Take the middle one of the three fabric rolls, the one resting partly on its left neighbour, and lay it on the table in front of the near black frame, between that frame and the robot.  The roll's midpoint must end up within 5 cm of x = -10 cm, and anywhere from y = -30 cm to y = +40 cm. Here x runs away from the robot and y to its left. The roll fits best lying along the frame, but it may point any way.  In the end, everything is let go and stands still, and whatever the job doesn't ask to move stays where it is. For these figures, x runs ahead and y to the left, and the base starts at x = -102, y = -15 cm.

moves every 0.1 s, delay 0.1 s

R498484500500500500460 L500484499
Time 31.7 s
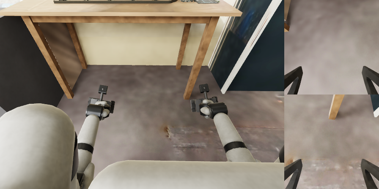C546 R588655385513567573598481501089e576601269 L445656385487566574598521498089e456601268

R496466501500500500460 L502469497
R492448504501500500462 L502453498
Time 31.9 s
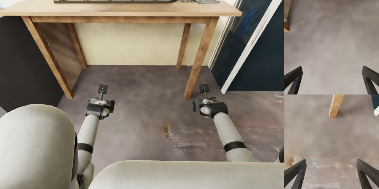C546 R587653385512568572598481501066e576601269 L446653384488566574598521497089e456601267

R492441505502500499483 L500447497
R492437505 L500445496
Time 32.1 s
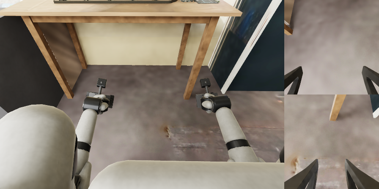C546 R585639385512568572598482501037e578600269 L446639384488566574598521498089e454601266

R493438503 L501445496
R493438503500500500500e498493516 L501443498
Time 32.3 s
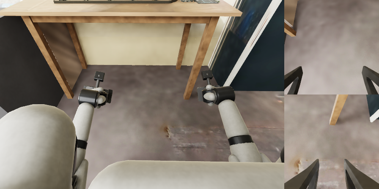C546 R584631386512568572598482501038e578600270 L446631384487566574598521498089e452600267

R494438504e497490521 L501442498
R491437505499500502500 L501442498
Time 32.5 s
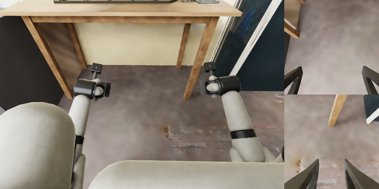C546 R584617386513569571598481501038e579597274 L445616383486566574598522498089e450598270

R490436504497499503500 L502442498
R490434505496499504500 L502441498
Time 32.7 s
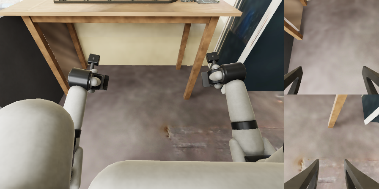C546 R583606386512572568598482501038e579593280 L445605383486566573598522499089e449596273

R489434505496499504500 L502441498
R493436507500497502500 L502441498
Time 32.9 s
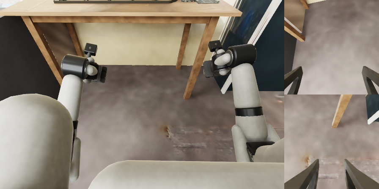C546 R579596387508573567599487503038e580589285 L445597382486566574598522499089e448593276

R500460502498499500500 L503463498
R505478499497503498500 L503481500
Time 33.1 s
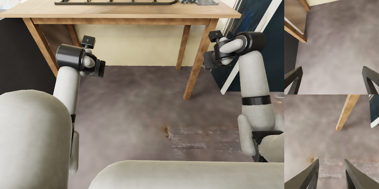C546 R578589388504574567599489506038e583584289 L445589382486565574598522499089e447592279

R499471501499500500500 L502474498
R497476500498500501500 L501479496
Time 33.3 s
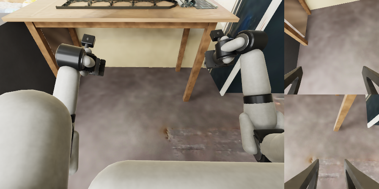C546 R579591388505575566599489504038e583584289 L445593382487566574598521498089e447592278

R497480499497502500500 L501482499
R497470502498499501500 L501470498
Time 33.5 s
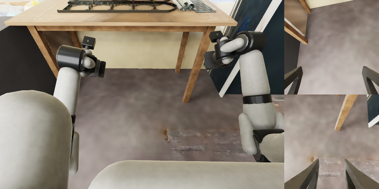C546 R578591388505575566599490505038e583584289 L446592382487566574598521498089e447592278

R496475500497499501500 L501476497
R498480499496502499500 L501483499
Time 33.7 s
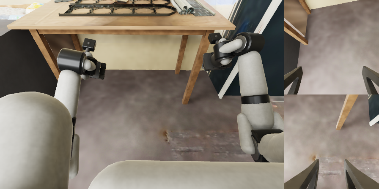C546 R577593388502577564600492506038e582584290 L446594382487566574598521498089e448593277

R497469501499499500500 L501470498
R495475500498499500500 L501478496
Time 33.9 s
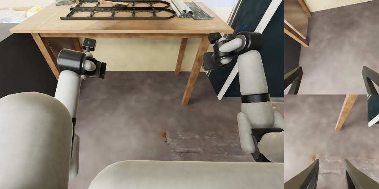C546 R577595388502578563600493505038e582584290 L446595382488566574598520498089e448593277

R497480498496502499500 L500484499
R498471501498499500500 L500470498
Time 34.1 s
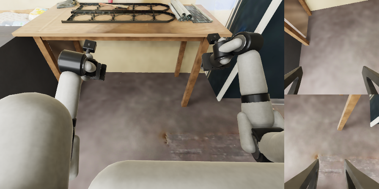C546 R577595389503578563600492505038e582584290 L446595382488565575598521498089e448594276

R496475500497500501500 L500477496
R498480499496503499500 L501484498
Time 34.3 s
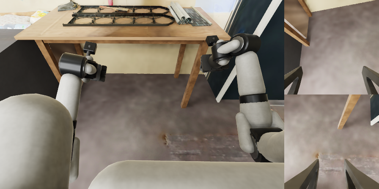C546 R576596389500579561600495507038e581584290 L446597381488567574598521497089e448594275

R498469501498500500500 L501470498
R496475499497499501500 L501478496
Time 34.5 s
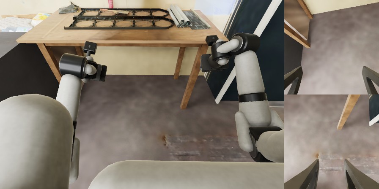C546 R576597389501580560600495506038e581584291 L446598381488566574598520497089e448594275

R498479498496502499500 L501484499
R498469501498499500500 L500470499
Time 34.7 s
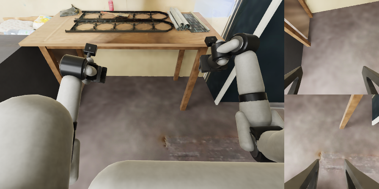C546 R575598389500581559600496506038e581583291 L446598382489565575598520497089e448595274

R496475500498500500500 L500478496
R498480498496503498500 L501484498
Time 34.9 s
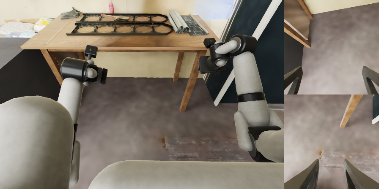C546 R574599389498581558600497507038e581583291 L446600381488566574598520497089e448595273

R497470502498499500500 L501470498
R496475499497499501500 L499477496
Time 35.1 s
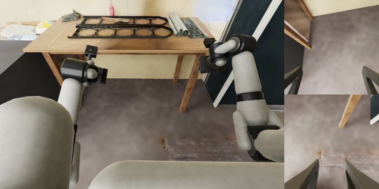C546 R573602389498583556600498507038e580583292 L446602381489566574598520497089e448596273

R498478498496503499500 L500484499
R498469502498500500500 L500470498
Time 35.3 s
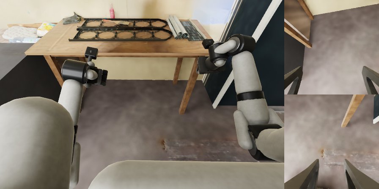C546 R573601389498583556600498507038e580583292 L446602381489565575598520497089e448596272

R497475500497500500500 L500478496
R499479498496503498500 L501484498
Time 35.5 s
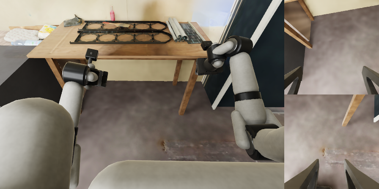C546 R573603389496584554600500507038e579583292 L446604380489567574598520497089e448596272

R498469501498499500500 L500469498
R496475499497499501500 L499477496
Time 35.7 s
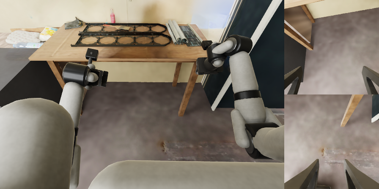C546 R572605389495585553600501507038e579582293 L446606380489566574598520497089e448597271

R500479498496503498500 L501484499
R499475500498501499500 L501477499
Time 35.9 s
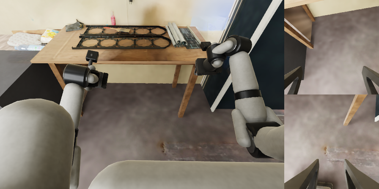C546 R572605390495585552600501507038e579582293 L446605381489566574598520497089e449597271

R496480497496502500500 L500484496
R497471500498500501500 L500472497
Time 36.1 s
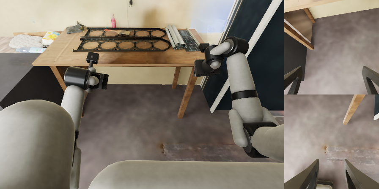C546 R571607389495586551600502506038e578582293 L446608380489566574598520497089e449597270

R498476499496502499500 L500479498
R498484499497502499500 L499489498
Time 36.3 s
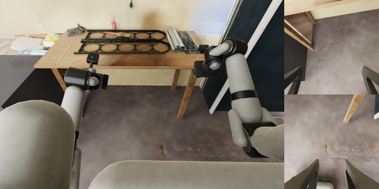C546 R571608389495587549600503506038e578582294 L446608380489566574598520497089e449598269

R499491499 L500497497
R499495499e501496500 L500501497
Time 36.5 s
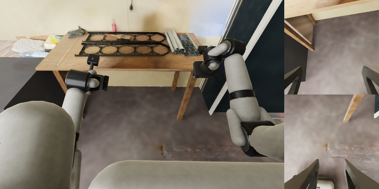C546 R570609389495587548600503505038e577583294 L446610380489566574598520497089e449598269

R502500498e503502499
R503502498e503503499
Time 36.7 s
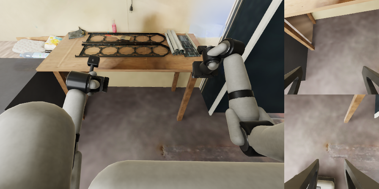C546 R570610389495588548600503505038e576583294 L446611380489566574598520497089e449598268

R502501499
hold
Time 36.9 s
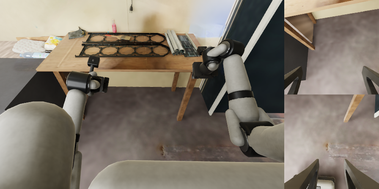C546 R570610389496588548600502505038e576583294 L446612380488566574598520497089e449598268

Re503502500
Re503502500
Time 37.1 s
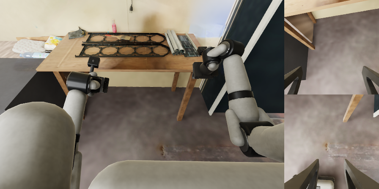C546 R571610389496588548600502504038e576583294 L446612380488566574598521497089e449598268

Re503502500
Re503502500
Re503502500
Re503502500
Re503502500
Re503502500
Re503502500
Re503502500
Re503502500
Re504502500
Re503502500
Re503502500
Re503502500
Re503502500
Re503502500
Re503502500
B505500501
B510500501
B515500500
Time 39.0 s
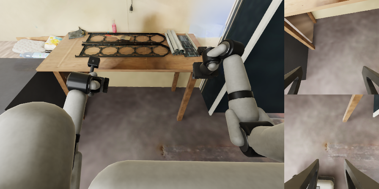C546 R571610389496588548600502504038e576583294 L446612380488566574598521497089e449598268

L500498500 B518500500
L500498500 B519500500
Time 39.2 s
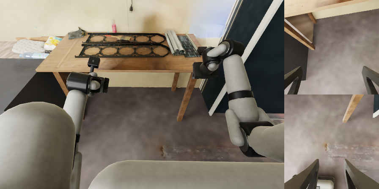C546 R571610389496588548600502504038e576583294 L446612380488566574598521497089e449598268

L500498500 B519501500
L500498500 B519501500
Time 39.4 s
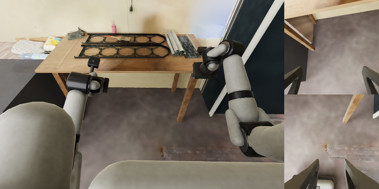C546 R571610389496588548600502504038e576583294 L446612380488566574598521497089e449598268

L500498500 B519501500
L500498500 B519501500
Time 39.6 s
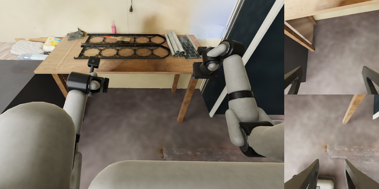C546 R571610389496588548600502504038e576583294 L446612380488566574598521497089e449598268

L500498500 B519501500
B519501500
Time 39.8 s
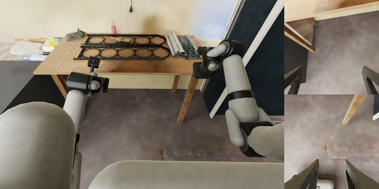C546 R571610389496588548600502504038e576583294 L446612380488566574598521497089e449598268

B519501500
B519501500
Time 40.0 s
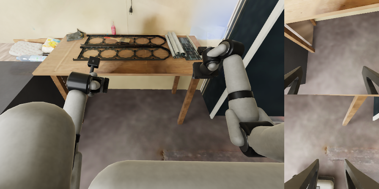C546 R571610389496588548600502504038e576583294 L446612380488566574598521497089e449598268

B519502500
B519502500
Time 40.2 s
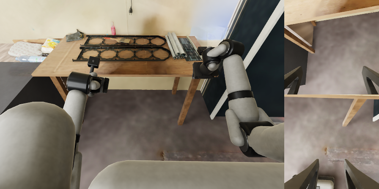C546 R571610389496588548600502504038e576583294 L446612380488566574598521497089e449598268

B520502500
B520502500
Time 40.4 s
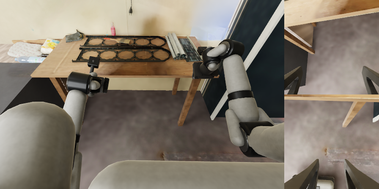C546 R571610389496588548600502504038e576583294 L446612380488566574598521497089e449598268

B520501500
B519501500
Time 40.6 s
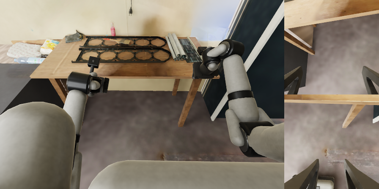C546 R571610389496588548600502504038e576583294 L446612380488566574598521497089e449598268

B519501500
B519502500
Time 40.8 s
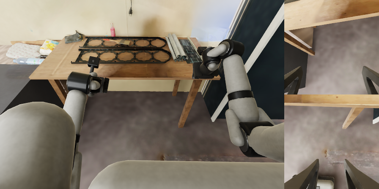C546 R571610389496588548600502504038e576583294 L446612380488566574598521497089e449598268

B519502500
B519502500
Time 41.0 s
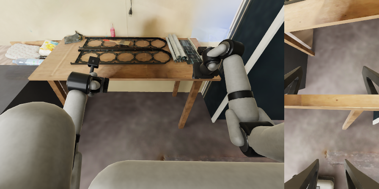C546 R571610389496588548600502504038e576583294 L446612380488566574598521497089e449598268

B519502500
B519501500
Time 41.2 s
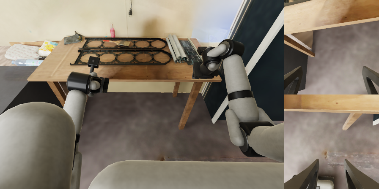C546 R571610389496588548600502504038e576583294 L446612380488566574598521497089e449598268

B519501500
B519501500
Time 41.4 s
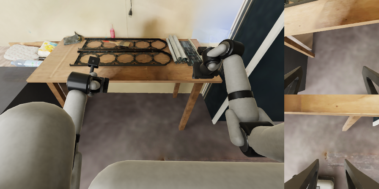C546 R571610389496588548600502504038e576583294 L446612380488566574598521497089e449598268

B520502500
B520502500
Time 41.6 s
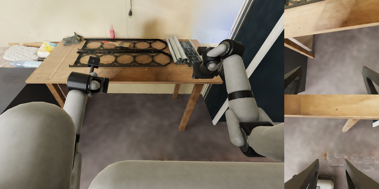C546 R571610389496588548600502504038e576583294 L446612380488566574598521497089e449598268

B520502500
B519502500
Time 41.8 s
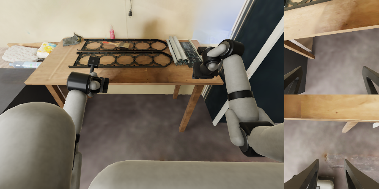C546 R571610389496588548600502504038e576583294 L446612380488566574598521497089e449598268

B519501500
B519501500
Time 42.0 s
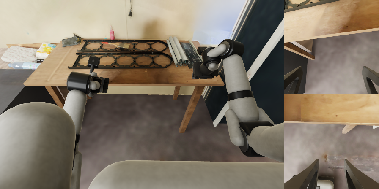C546 R571610389496588548600502504038e576583294 L446612380488566574598521497089e449598268

B519501500
B519502500
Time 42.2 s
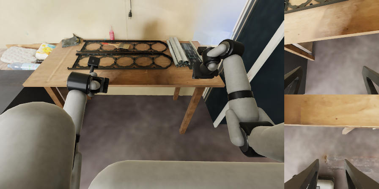C546 R571610389496588548600502504038e576583294 L446612380488566574598521497089e449598268

B519502500
B519502500
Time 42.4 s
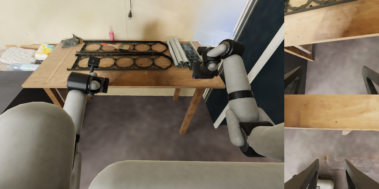C546 R571610389496588548600502504038e576583294 L446612380488566574598521497089e449598268

B519501500
B519501500
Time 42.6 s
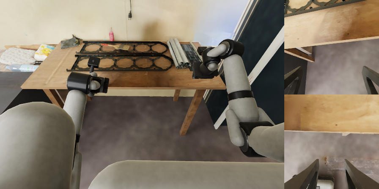C546 R571610389496588548600502504038e576583294 L446612380488566574598521497089e449598268

B519501500
B519502500
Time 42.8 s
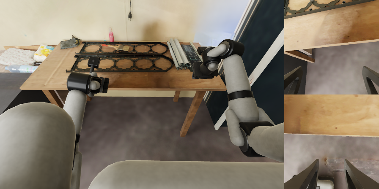C546 R571610389496588548600502504038e576583294 L446612380488566574598521497089e449598268

B519502500
B520502500
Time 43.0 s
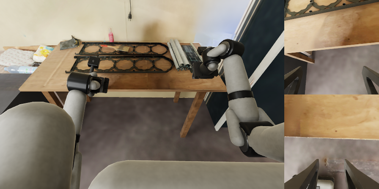C546 R571610389496588548600502504038e576583294 L446612380488566574598521497089e449598268

B520502500
B520501500
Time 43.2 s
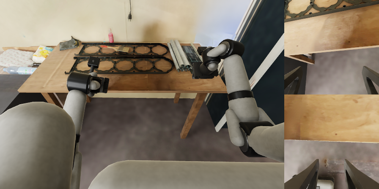C546 R571610389496588548600502504038e576583294 L446612380488566574598521497089e449598268

B519501500
B519501500
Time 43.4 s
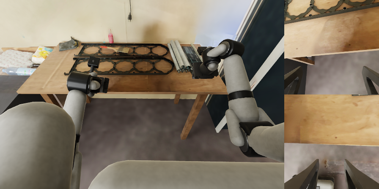C546 R571610389496588548600502504038e576583294 L446612380488566574598521497089e449598268

B519501500
B519502500
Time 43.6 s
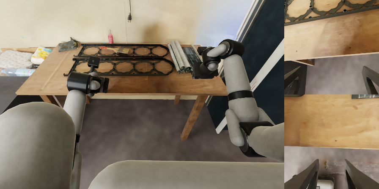C546 R571610389496588548600502504038e576583294 L446612380488566574598521497089e449598268

B519502500
B519502500
